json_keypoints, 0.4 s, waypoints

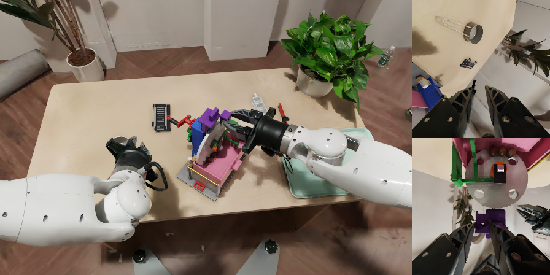R 504 -66 242, 59 77 -23, -80 60 -1, 25. L 466 178 202, 89 5 -46, 33 63 70, 19. Camera 83 16 816, 53 -2 -85, -5 -100 0
{"right": {"points": [433.1, -158.9, 270.3, 521.8, -79.8, 242.5, 486.1, -52.6, 242.0]}, "left": {"points": [359.5, 172.2, 256.7, 472.3, 190.2, 215.1, 459.6, 165.8, 188.1]}}

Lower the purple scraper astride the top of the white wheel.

{"right": {"points": [433.4, -158.6, 263.8, 511.9, -72.2, 234.4, 496.0, -60.1, 234.2]}, "left": {"points": [358.5, 171.8, 255.8, 471.3, 189.9, 214.4, 458.4, 165.1, 186.9]}}
